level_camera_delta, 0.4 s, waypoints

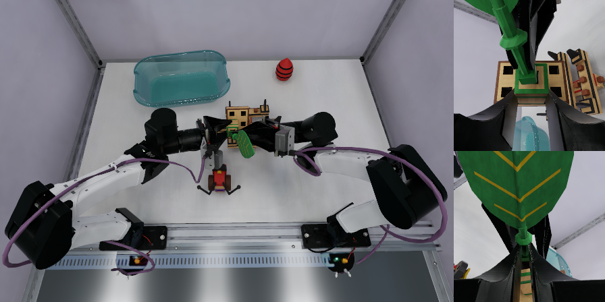R 19 602 372, -96 -15 -21, -4 -73 69, 7. L -2 639 419, 96 14 25, 1 87 -50, 31. Camera 872, -1 88 48, 100 1 0

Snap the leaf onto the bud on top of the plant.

R499506502499500498493 L500500500500500500486
